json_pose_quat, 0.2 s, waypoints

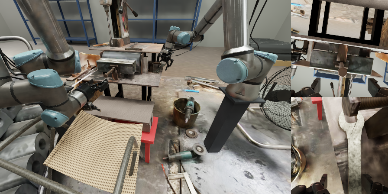R 433 -151 4, -3 24 -97, 43 88 20, 68. L 38 258 78, 98 -21 0, 20 97 -14, 87. Camera -557 5 368, 83 -1 -56, -1 -100 0
{"right": {"position": [0.433, -0.151, 0.004], "rotation": [0.041, -0.218, -0.969, -0.112], "gripper": 0.068}, "left": {"position": [0.038, 0.258, 0.078], "rotation": [0.696, 0.025, 0.707, -0.122], "gripper": 0.087}}

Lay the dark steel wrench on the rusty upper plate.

{"right": {"position": [0.432, -0.152, -0.002], "rotation": [0.043, -0.219, -0.969, -0.111], "gripper": 0.067}, "left": {"position": [0.037, 0.258, 0.078], "rotation": [0.697, 0.029, 0.706, -0.118]}}
